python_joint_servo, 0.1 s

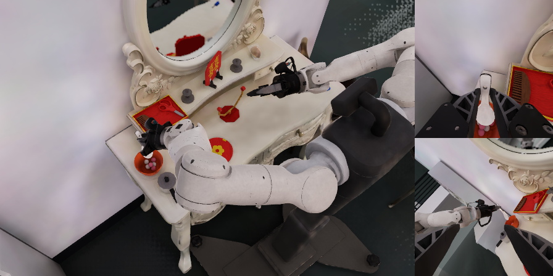R joints -13 -21 -17 -121 121 -7 30, 358 6 410, 32 94 9, 59 -12 -80, 74. L joints -51 -37 81 -112 -134 -13 38, 517 388 315, 75 27 -60, 31 -95 -4, 15. Camera -124 614 1357, 41 -33 -85, -63 -77 0
right.servo_j([-0.230, -0.367, -0.304, -2.111, 2.107, -0.114, 0.525])
right.gripper.move(0.074)
left.servo_j([-0.890, -0.654, 1.414, -1.953, -2.345, -0.226, 0.670])
left.gripper.move(0.015)

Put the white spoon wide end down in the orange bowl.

right.gripper.move(0.075)
left.servo_j([-0.806, -0.590, 1.341, -1.902, -2.336, -0.282, 0.730])
left.gripper.move(0.000)
